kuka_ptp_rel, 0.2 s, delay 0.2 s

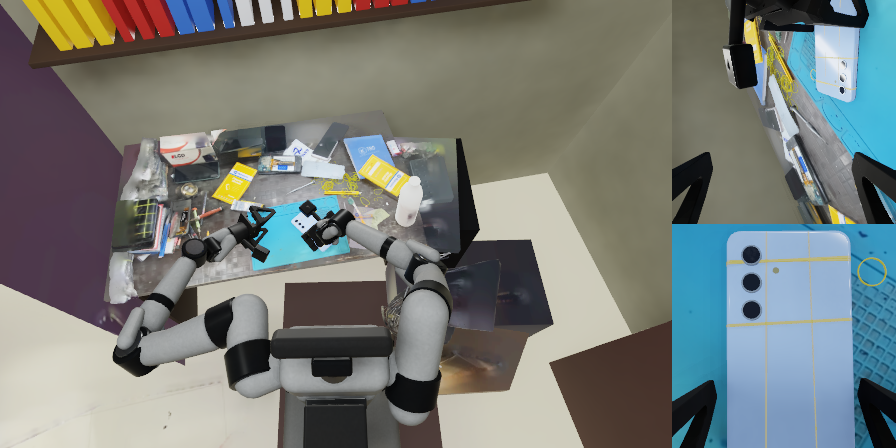R joints -37 11 -59 -77 51 49 13, 481 63 17, 34 33 -88, 69 -72 0, 89. L joints 7 76 -3 -120 -42 -32 -6, 454 206 153, 59 -67 -45, -23 39 -89, 88. Camera -117 -20 1213, 47 2 -88, -1 -100 -2

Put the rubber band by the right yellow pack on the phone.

R: PTP_REL {A1 -0.95, A2 0.78, A3 0.35, A4 -1.88, A5 1.55, A6 1.46, A7 0.82}
R: GRIP(46.0)
L: GRIP(90.0)
